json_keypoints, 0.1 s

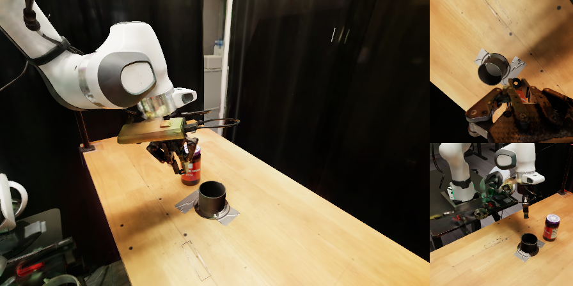R 498 124 142, 23 -8 -97, -73 64 -23, 23. Camera 307 -314 472, 50 73 -47, 84 -54 5
{"arm": {"points": [469.9, 132.8, 257.8, 513.7, 109.9, 146.4, 482.4, 137.4, 136.7]}}

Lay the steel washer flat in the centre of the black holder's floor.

{"arm": {"points": [523.8, 107.7, 238.6, 539.9, 95.2, 119.9, 525.1, 109.2, 118.2]}}
